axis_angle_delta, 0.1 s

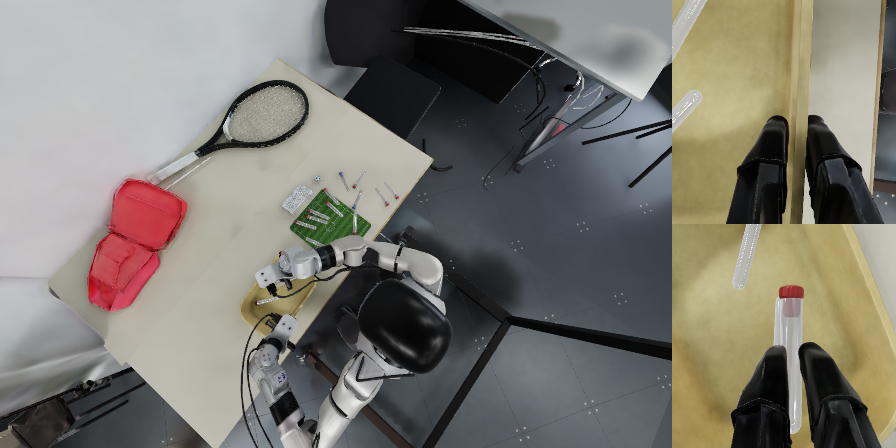R 311 105 77, 13 42 -90, 92 -38 -5, 10. L 210 190 50, 12 -54 -83, -99 -8 -9, 5. Camera 162 23 880, 15 -19 -97, -79 -61 0

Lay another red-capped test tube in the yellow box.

right position: 0.8 0.7 -4.0; rotation: -0.44 -0.52 -0.73 2.8; gripper: 0.0
left position: 0.0 0.0 0.0; rotation: -0.47 0.00 0.88 0.1; gripper: 0.0
